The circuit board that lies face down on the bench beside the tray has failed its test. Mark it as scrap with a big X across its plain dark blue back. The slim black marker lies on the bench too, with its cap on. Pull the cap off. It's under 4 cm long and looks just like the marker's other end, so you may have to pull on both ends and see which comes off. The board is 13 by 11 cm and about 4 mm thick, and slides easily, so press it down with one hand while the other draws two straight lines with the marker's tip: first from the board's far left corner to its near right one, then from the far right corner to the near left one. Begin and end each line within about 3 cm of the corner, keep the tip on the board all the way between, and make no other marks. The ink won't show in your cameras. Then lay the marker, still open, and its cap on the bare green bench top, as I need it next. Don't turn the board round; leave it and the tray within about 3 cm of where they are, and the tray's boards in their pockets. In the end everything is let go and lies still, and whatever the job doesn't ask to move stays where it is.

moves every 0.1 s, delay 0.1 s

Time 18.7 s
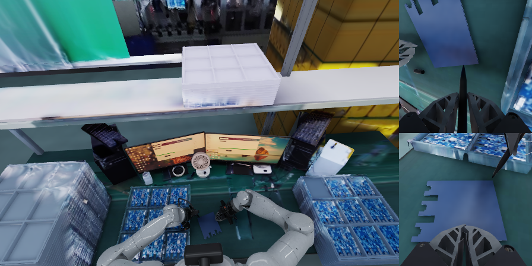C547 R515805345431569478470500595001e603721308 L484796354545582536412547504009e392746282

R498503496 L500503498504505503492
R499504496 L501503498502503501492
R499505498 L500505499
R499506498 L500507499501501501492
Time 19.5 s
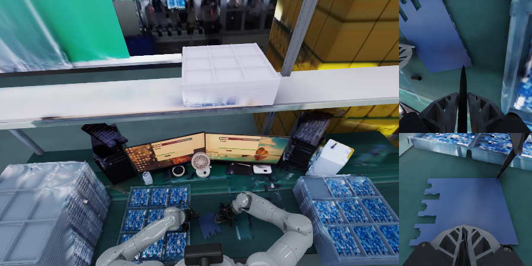C547 R514809344430568478470500595000e602723308 L484799354544582538410542512009e392746281

hold
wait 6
R500501500
hold
hold
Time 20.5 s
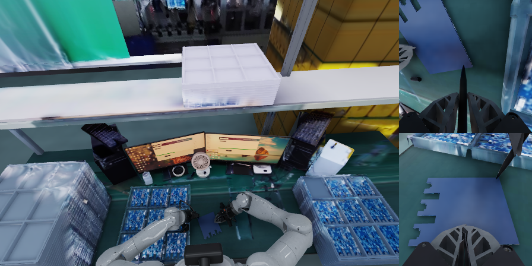C547 R514809344431568478470500595000e602723308 L484799353544582537410543513009e392746281

hold
R500507500
R500508500
R501507499
R502506499
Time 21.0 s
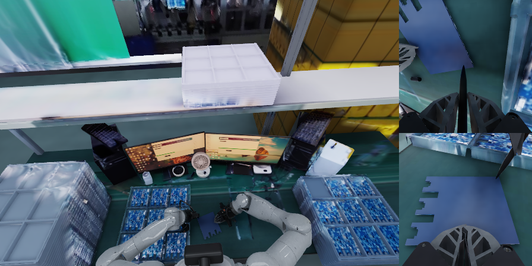C547 R514810344430568478469499595000e602724308 L484799353544582537410543513009e392746281

R503506499
R503505498
R503504498
R503504498
R503504498
R504503498
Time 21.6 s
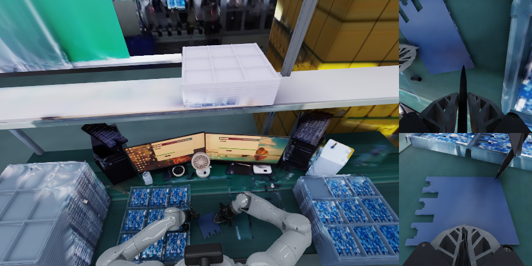C547 R513810344430568478469499595000e602724308 L484799353544582537410543513009e392746281

R504503498
R503503498
R503503498
R504503498
R504503498
R503503498
R503504498 L498500498
R504504498 L496501496
R504504498 L496503497
R503504498 L498503499
R503504498 L499504500
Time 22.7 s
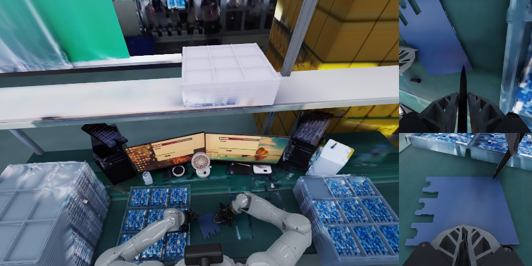C547 R513810344430568478469499595000e602724308 L483800352544582537411543513009e391746280

R504504498 L499504500
R504505498 L499504499
R503505498 L499504499
R503505498 L501504497
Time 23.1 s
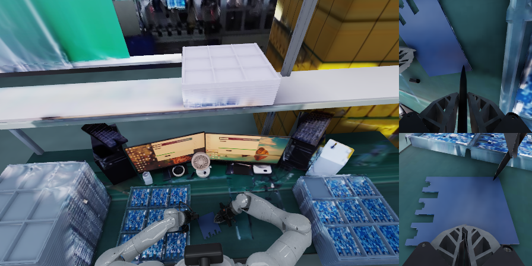C547 R513810344430568478469499595000e602724308 L483801353545581538411543513009e391746280

R504505498 L504504495
R504505498 L509504492
R503505498 L512503489
R503505498 L514503487
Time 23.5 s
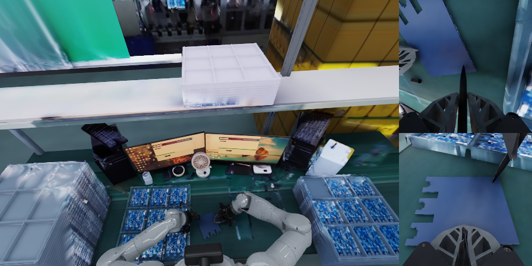C547 R513810344430568478469499595000e602724308 L486801352544581539410543512009e393747280

R504505498 L514501487
R504505498 L515501488
R504504498 L515502489
R503504498 L514502489
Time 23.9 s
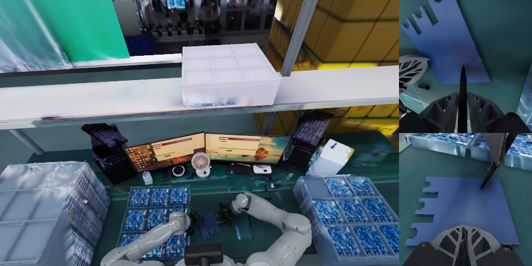C547 R513810344430568478469499595000e602724308 L491801349544581538410543512009e395750281

R503504498 L514504489
R504504498 L514505489
R504504498 L514505488
R503504498 L513505487
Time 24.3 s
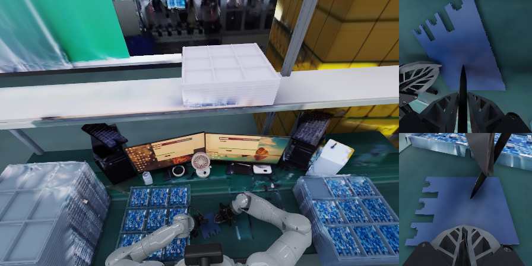C547 R513810344430568478469499595000e602724308 L497801346544581539411543512009e399754282

R503504498 L514505486
R504504498 L514504487
R504504498 L514503486
R503504498 L513502487
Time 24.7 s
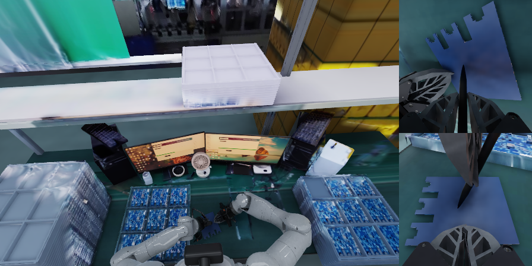C547 R513810344430568478469499595000e602724308 L503801343544581539411543512009e403757283

R503504498 L513504487
R504504498 L514504489
R504504498 L512506489
R503504498 L507507492
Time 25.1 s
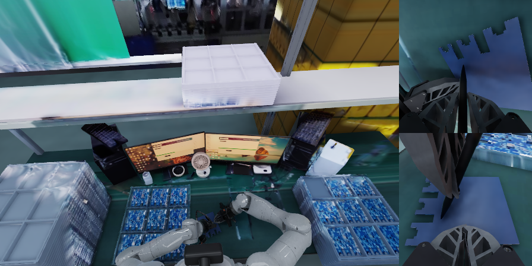C547 R513810344430568478469499595000e602724308 L508801339545581538411543513009e407760284

R503505498 L505507493
R504505498 L505507492
R504505498 L504506492
R503505498 L503505492
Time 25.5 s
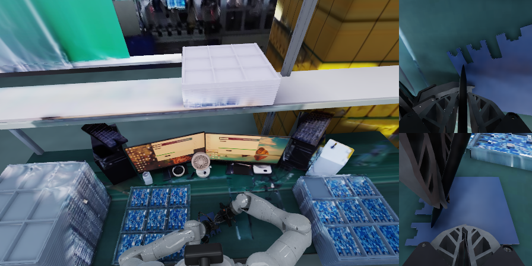C547 R513810344430568478469499595000e602724308 L512801338545580539411544513009e409761284

R504505498 L502505493
R504505498 L503505493
R504504498 L503505493
R503504498 L503505494
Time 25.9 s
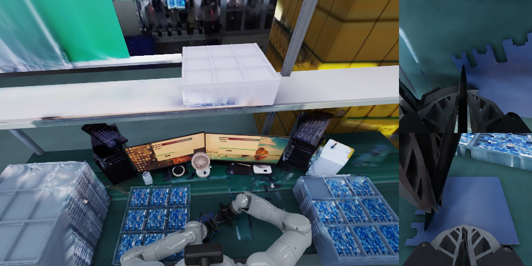C547 R513810344430568478469499595000e602724308 L513801337545581539411543513009e411762285

R503504498 L501505495
R504504498 L499505497
R504504498 L498505497
R503504498 L498505497
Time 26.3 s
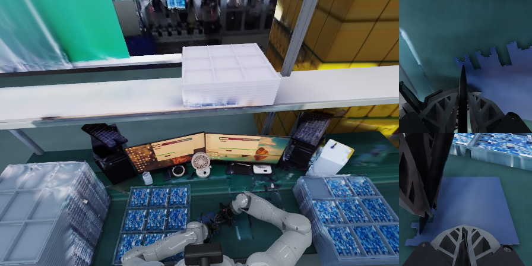C547 R513810344430568478469499595000e602724308 L514801336545581538411544513009e412763285

R503504498 L500500500500500500492
R504504498
R504504498
R503504498
R503504498
R504503498
R504503498
R503503498
R503504498
R504504498
R504504498
R503504498
R503504498 L500494500
R504504498 L500487500
R504504498 L487486507
R503504498 L474487514
R503504498 L464491519
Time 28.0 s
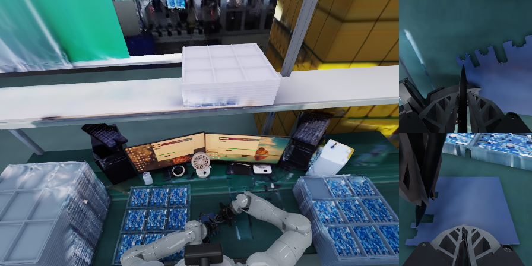C547 R513810344430568478469499595000e602724308 L511798336545581537411544513009e410761285

R504504498 L477492514
R504504498 L485495522
R503504498 L489496530
R503504498 L485497536
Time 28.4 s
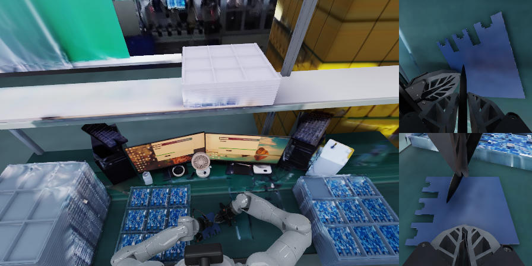C547 R513810344430568478469499595000e602724308 L503797342545581537411544513009e403756285

R504504498 L496498532
R504504498 L505500526
R503504498 L510500521
R503504498 L508500517
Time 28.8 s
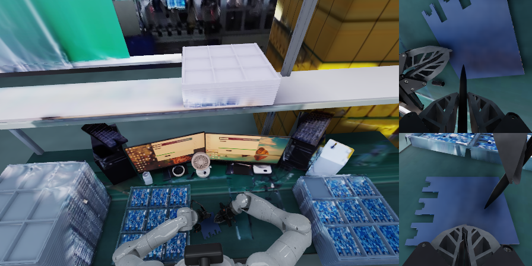C547 R513810344430568478469499595000e602724308 L501797353545581538411543513009e405756289

R504505498 L507500513
R504505498 L506499511
R503505498 L505499509
R503505498 L504498508
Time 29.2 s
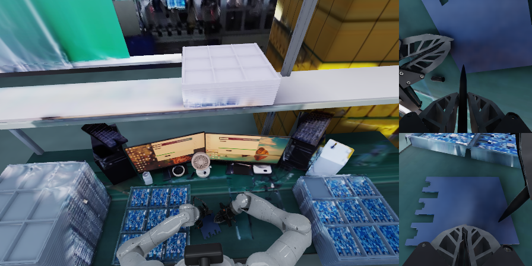C547 R513810344430568478469499595000e602724308 L504798358544581538411543512009e408756292

R504505498 L503498505
R504505498 L502500503
R504504498 L502503502
R503504498 L501504501
